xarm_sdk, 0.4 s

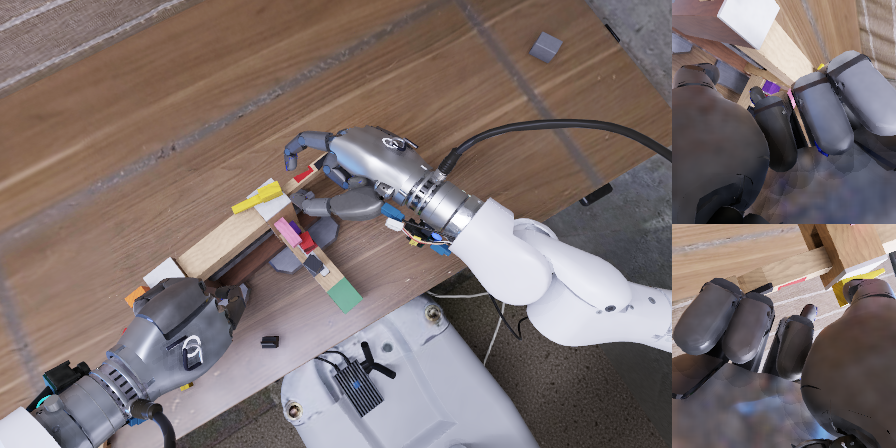R 557 -43 237, 36 80 -47, -91 41 0, 31, tips -23 -144 236, -19 -179 235, -4 -138 138, 19 -142 130, 32 -145 124. L 485 135 223, 52 3 -85, 15 -99 6, 36, tips -50 145 229, -48 187 230, -18 138 131, 4 142 127, 22 144 123. Camera 386 2 768, 18 -11 -98, -54 -84 0
right.set_servo_cartesian([557.2, -42.6, 237.1, -179.6, 61.7, -113.7])
right.set_gripper_position(278)
right.move_thumb(-22.9, -143.6, 235.9)
right.move_index(-19.3, -179.3, 235.4)
right.move_middle(-4.0, -138.1, 138.4)
right.move_ring(18.7, -141.9, 130.0)
right.move_little(32.5, -145.1, 123.9)
left.set_servo_cartesian([485.3, 134.9, 223.5, 176.1, -31.1, 10.5])
left.set_gripper_position(323)
left.move_thumb(-50.0, 144.5, 229.5)
left.move_index(-47.5, 187.1, 230.2)
left.move_middle(-18.4, 138.3, 130.6)
left.move_ring(4.3, 141.9, 127.0)
left.move_little(22.4, 144.5, 123.3)

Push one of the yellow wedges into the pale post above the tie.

right.set_servo_cartesian([564.7, -9.2, 238.4, -179.9, 61.0, -113.0])
right.set_gripper_position(275)
left.set_servo_cartesian([485.3, 134.8, 223.5, 176.2, -31.0, 10.5])
left.set_gripper_position(341)
left.move_thumb(-49.9, 144.9, 229.4)
left.move_index(-47.3, 186.5, 230.1)
left.move_little(22.3, 144.7, 123.1)
